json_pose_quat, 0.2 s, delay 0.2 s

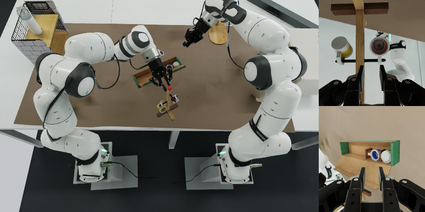R 588 -128 182, -29 59 -75, 29 -69 -66, 26. L 304 -16 165, -77 -46 -45, 50 -86 2, 29. Camera -203 21 1079, 40 0 -92, 1 -100 0
{"right": {"position": [0.588, -0.128, 0.182], "rotation": [0.341, -0.916, -0.192, 0.088], "gripper": 0.026}, "left": {"position": [0.304, -0.016, 0.165], "rotation": [0.146, 0.823, 0.215, -0.506], "gripper": 0.029}}

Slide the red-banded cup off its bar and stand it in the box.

{"right": {"position": [0.593, -0.125, 0.191], "rotation": [0.371, -0.902, -0.202, 0.086]}, "left": {"position": [0.298, -0.039, 0.161], "rotation": [0.142, 0.813, 0.226, -0.518]}}
